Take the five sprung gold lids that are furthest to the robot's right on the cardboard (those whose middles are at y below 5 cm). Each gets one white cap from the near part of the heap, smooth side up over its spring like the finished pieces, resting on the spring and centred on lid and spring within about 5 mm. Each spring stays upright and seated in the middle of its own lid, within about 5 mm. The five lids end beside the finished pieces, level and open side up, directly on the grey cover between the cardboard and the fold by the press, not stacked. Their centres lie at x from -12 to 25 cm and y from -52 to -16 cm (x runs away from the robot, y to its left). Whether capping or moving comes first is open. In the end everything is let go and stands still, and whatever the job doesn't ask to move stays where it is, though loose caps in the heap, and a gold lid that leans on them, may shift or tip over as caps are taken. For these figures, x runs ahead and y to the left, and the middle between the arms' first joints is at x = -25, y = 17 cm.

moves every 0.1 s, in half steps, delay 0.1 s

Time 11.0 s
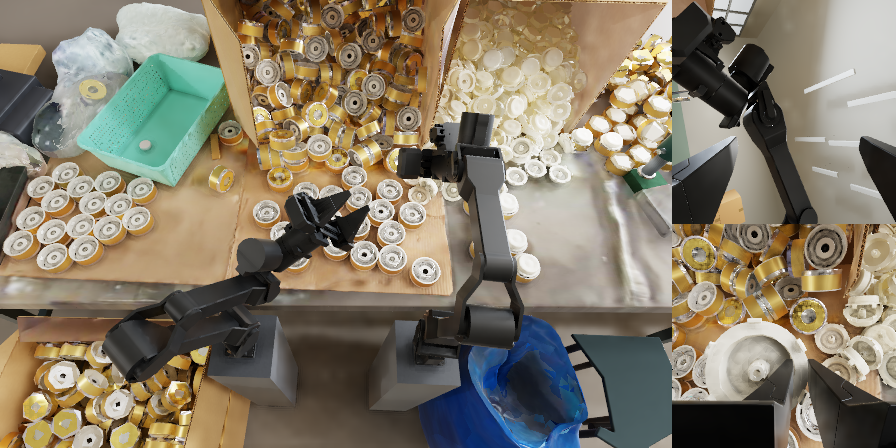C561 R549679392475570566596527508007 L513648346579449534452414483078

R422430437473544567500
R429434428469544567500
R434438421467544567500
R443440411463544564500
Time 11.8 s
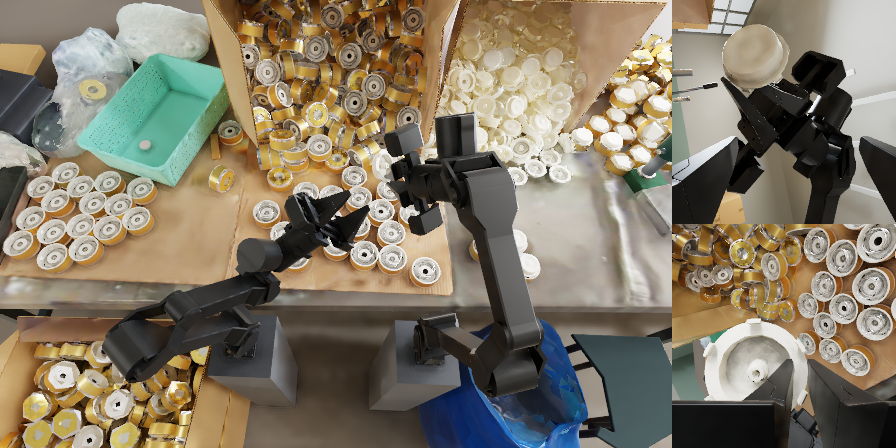C561 R525654360453569555527570434007 L513648346579449534452414483078

R484472424465530541500
R491482449475520525500
R495488467482512516500
R498496484491506507500
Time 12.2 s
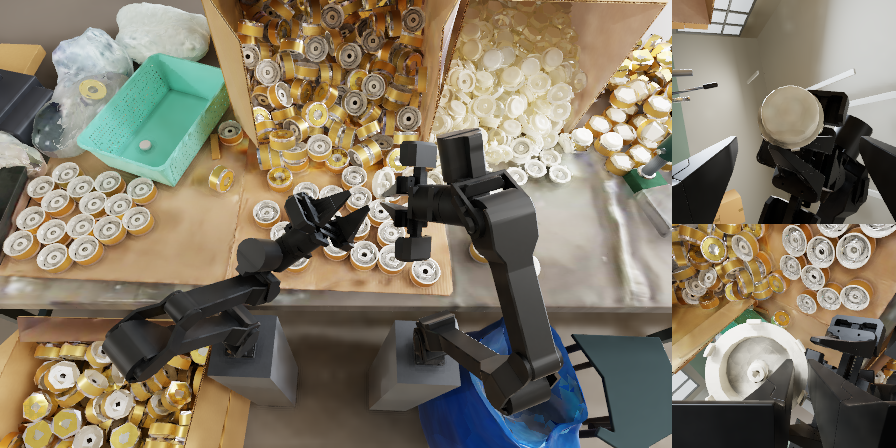C561 R521648347447569550496557418007 L513648346579449534452414483078

R499498494
hold
hold
hold
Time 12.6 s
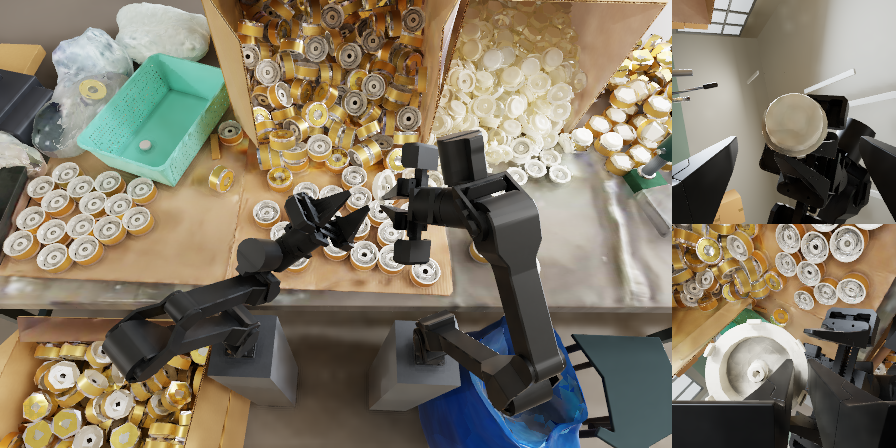C561 R521648345447569549493555417007 L513648346579449534452414483078

hold
L506496505
L512494505498498498500
L523486511498496496500
L535478516499494494500
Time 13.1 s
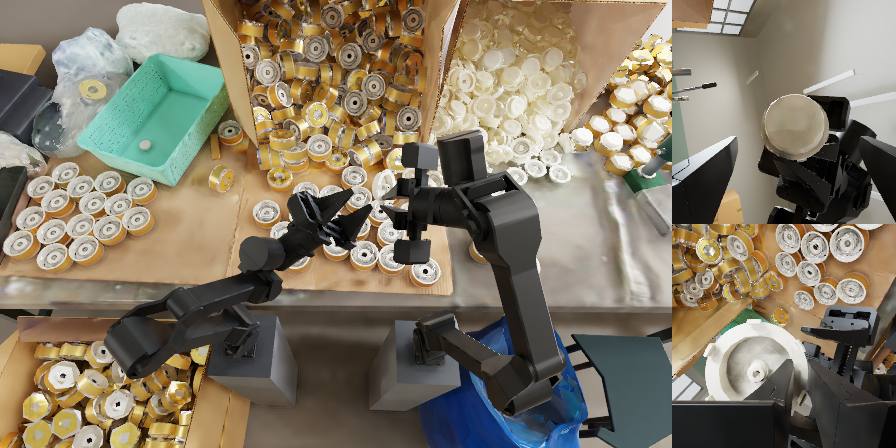C561 R521648346447569549493555417007 L515647347579449535451414484078

L536476518499494494500
L535478516498496496500
L521486510
L512492505
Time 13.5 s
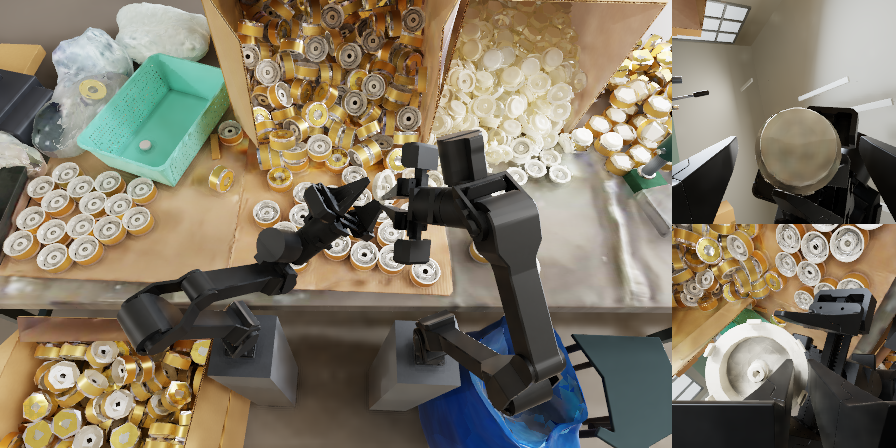C561 R521648346447569549493555417007 L521643350576446538449416482078

L504498502500498500476
L502500500500500498476
L500502500500500500488
hold
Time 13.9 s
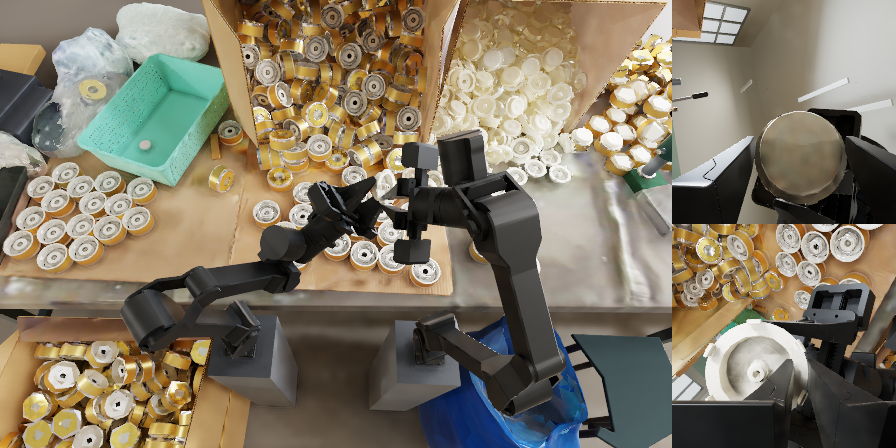C561 R521648346447569549493555417007 L523643350575446538449416482056

hold
hold
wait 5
R502500498500500500515
R502500498500500500515
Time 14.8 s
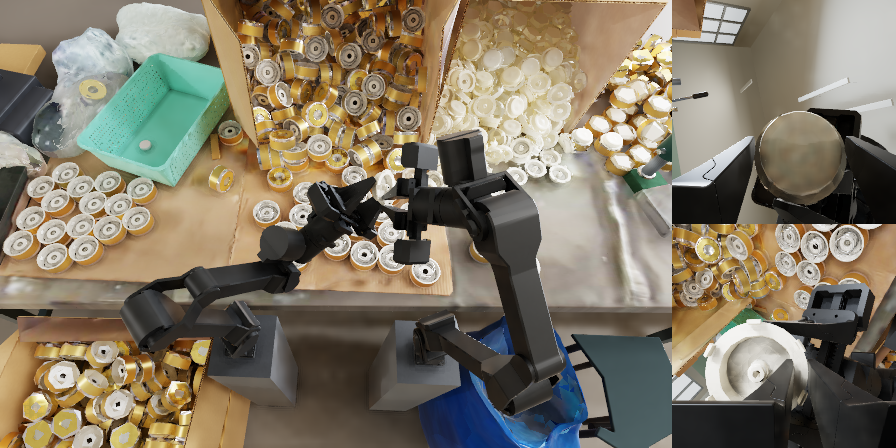C561 R521648345447569549493554416009 L522643350575446538449416482056

R502500500500500500510
R500498500 L500500502
R500500498 L483508508
L468516513
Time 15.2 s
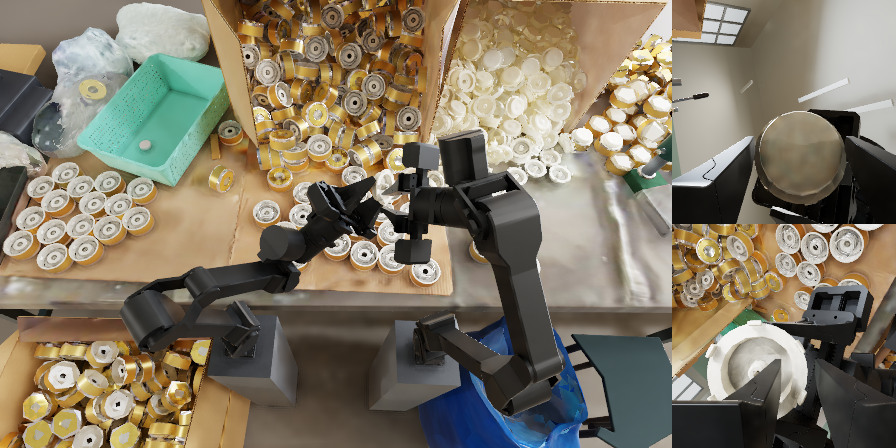C561 R522648345447569549493555416021 L522643351575447539449416482056

R511502507500506500500 L478522520500496504500
R523500514502514500500 L494524521499494508500
R564500541502534496500 L519536530498486522500
R598500563503550494500 L538548540499480532500
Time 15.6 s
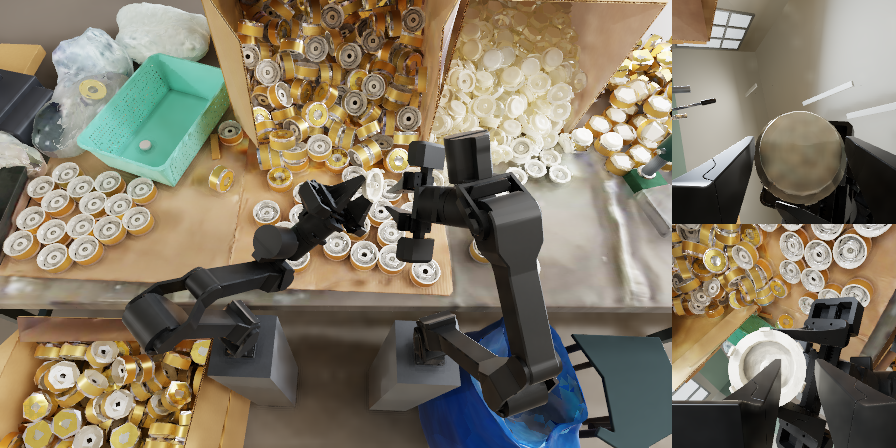C561 R525648348451569554487555418021 L519647354576450541453414481056

R600504577506538483500 L552562542499476544500
R586508580507516473500 L554572544500474552500
R573514588508496463500 L550582538504476559500
R566518596508486459500 L547588531505480563500
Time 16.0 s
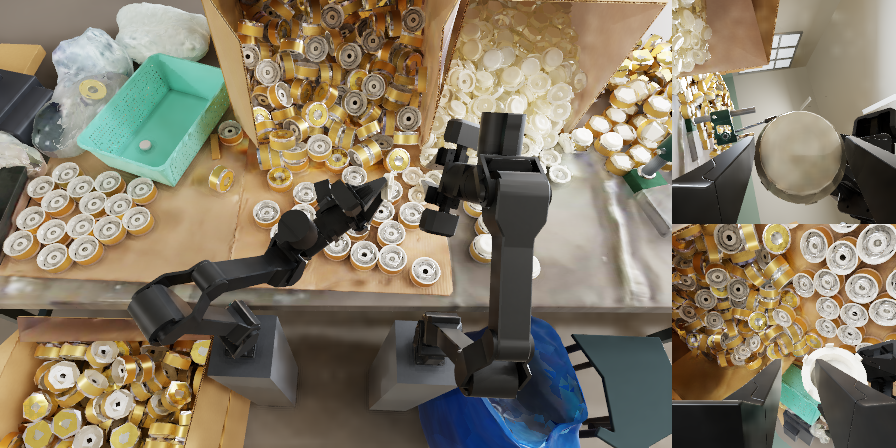C561 R544649363472571564479561424021 L529661362581476553487404476056

R568526596505480456500 L540588522507486565500
R573532592503478456500 L535588516509488567500
R579538587501478456500 L523590507513492570500
R581544585499478458500 L518592502514496572500
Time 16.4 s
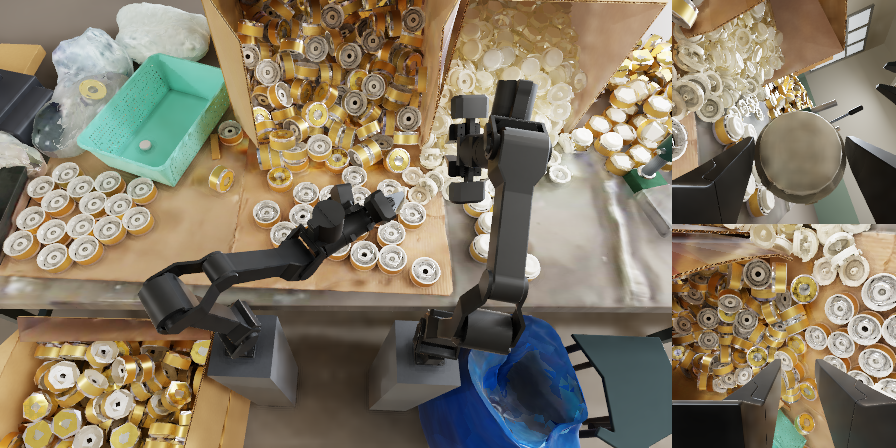C561 R558655382484575564509566425021 L536680366579511560534410471056

R590550580497478457500 L508588497514502572500
R593554574495476457500 L501584492514506574500
R597558567492476459500 L492582485514510576500
R600562561492476461500 L486578480516514578500
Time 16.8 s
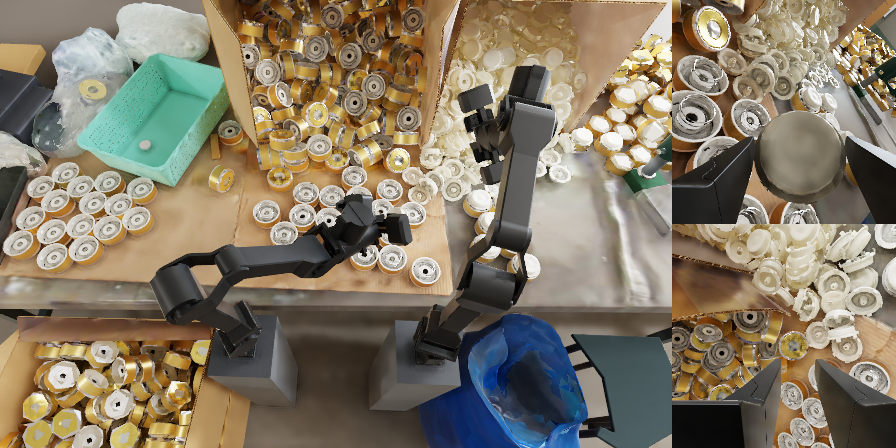C561 R576666398496579561539557428021 L536698364567543560572442462056

R603568553490474463500 L480566480516518574500
R606576548488474462500 L476558479515520570500
R609580538486474462500 L479538486511516551500
R609584534484472464500 L483526488506512537500
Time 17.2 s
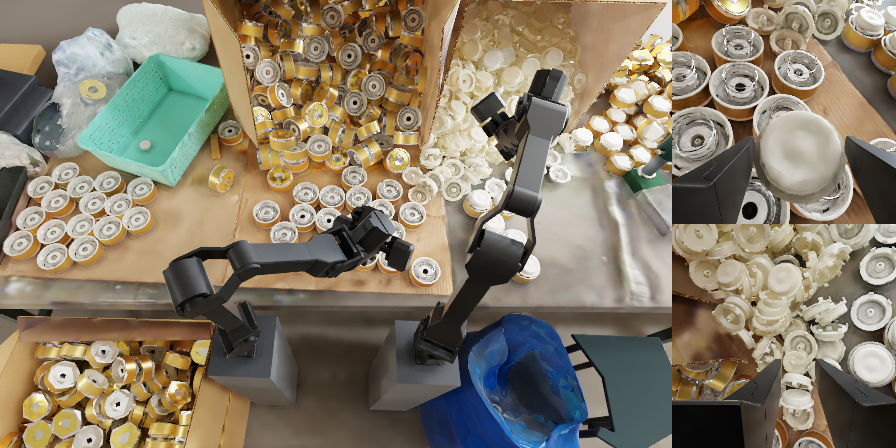C561 R596681408505583555564539434021 L531711360548566558584486447056

R610590524484472466500 L490512495504506521500
R609594516481472468500 L496506498503504512500
R602594507481472472500
R597590500481474474500 L500500500
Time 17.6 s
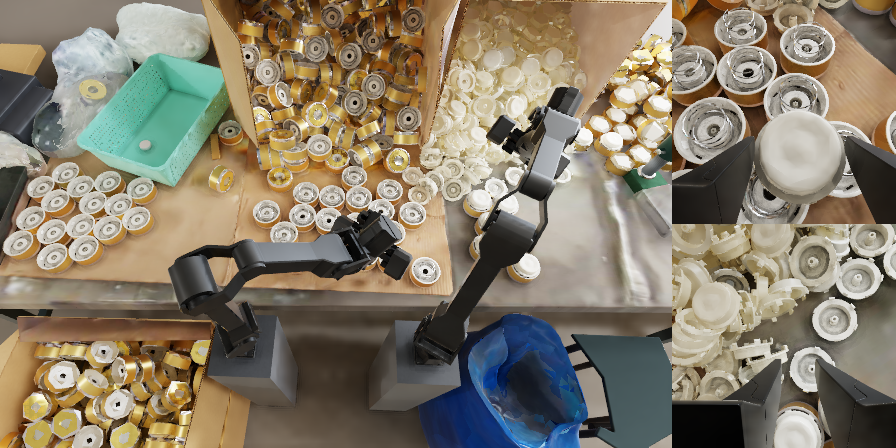C561 R618700412514587547583516446021 L529714359541571558582499443056

R575570496486480480500
R553550496490484485500
R528528497495492491500
R516516498496496496500
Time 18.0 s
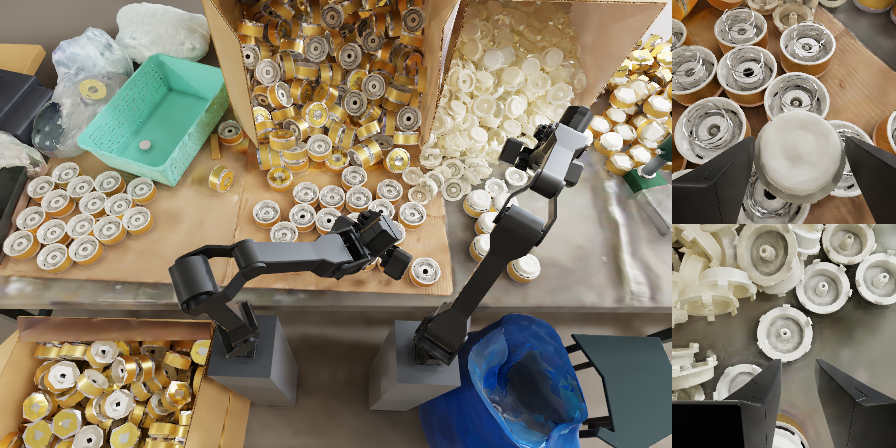C561 R631714412519589542591501458021 L529714359541571558582499443056

R506506499
R504502498
hold
hold
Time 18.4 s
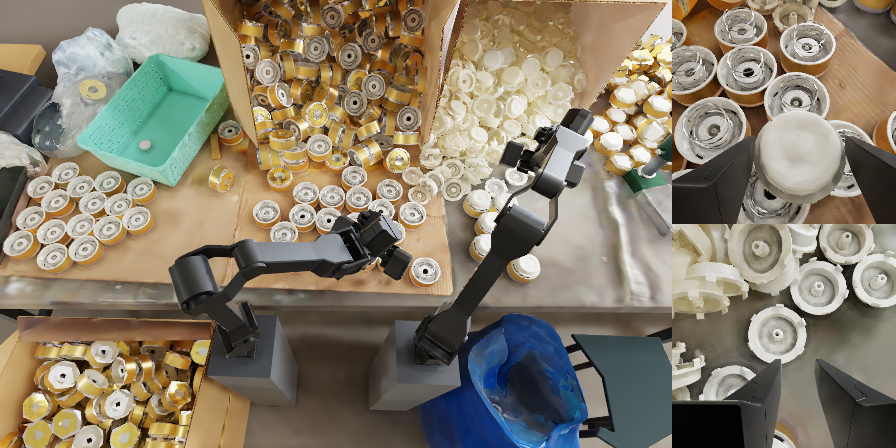C561 R632715412519589541591500459021 L529714359541571558582499443056

R504510504 L507502507
R507520509 L513502513
R518540520504500500500 L527508533502500498500
R525556527 L537512546504498496500
R525562527504500498500 L539512550506498499500
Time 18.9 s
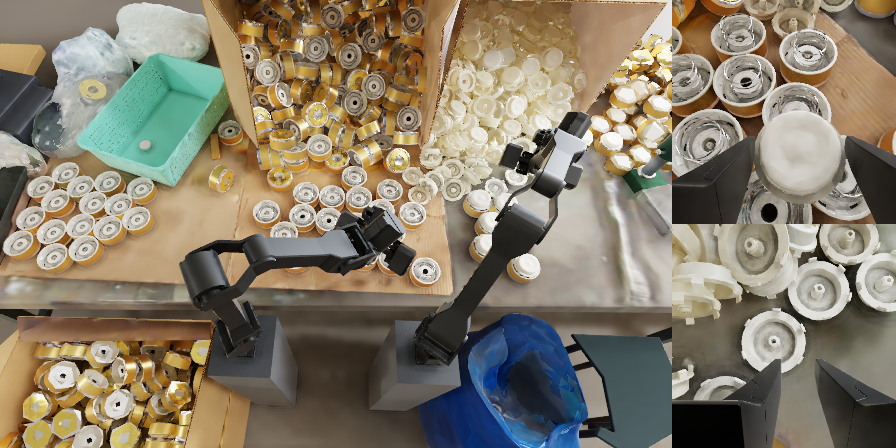C561 R635721414519589542591500459021 L533715363541570558582500443056

R522556520504500498500 L535510546
R513544513 L523512531502500500500
R505536507 L510514515
R502524502 L506518505
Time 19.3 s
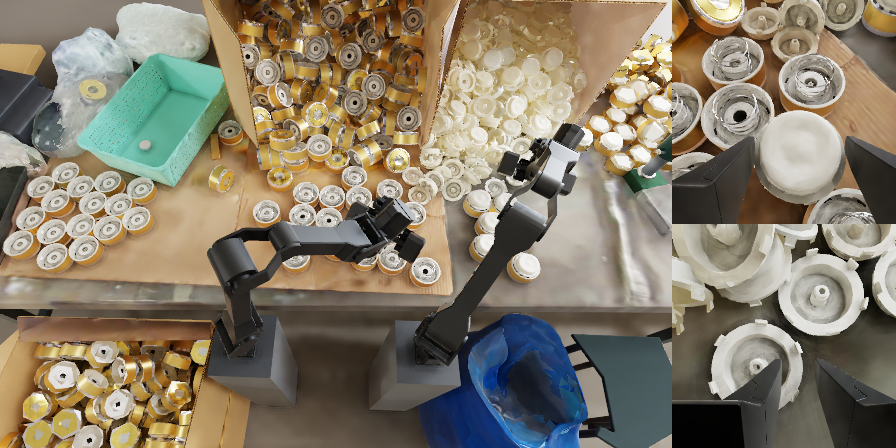C561 R638732417520588544591500459021 L539718371541569560583501444056

R502512502 L502524500
R500506500500500502484 L500526500
R500500500500500500484 L500526500
L500516500
